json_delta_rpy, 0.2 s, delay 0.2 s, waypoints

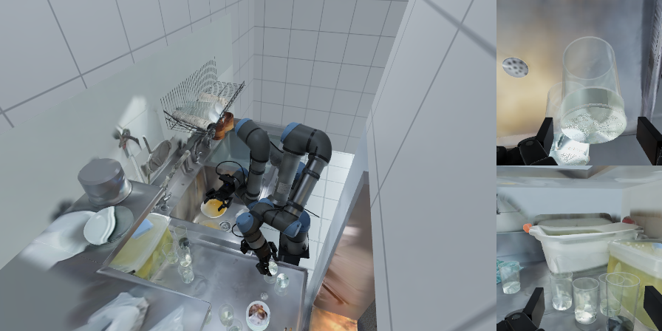R 453 165 577, 41 91 -1, 91 -41 0, 88. L 107 395 469, -46 17 -87, -34 -94 0, 75. Camera 145 985 1604, 10 -75 -66, -99 -13 0

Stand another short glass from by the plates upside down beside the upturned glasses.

{"right": {"position": {"x": -0.3, "y": 0.1, "z": 0.0}, "rotation": {"roll": 0.1, "pitch": -0.1, "yaw": -0.1}}, "left": {"position": {"x": 0.0, "y": 1.3, "z": 27.8}, "rotation": {"roll": 0.0, "pitch": 0.5, "yaw": -0.4}, "grip": 1.00}}
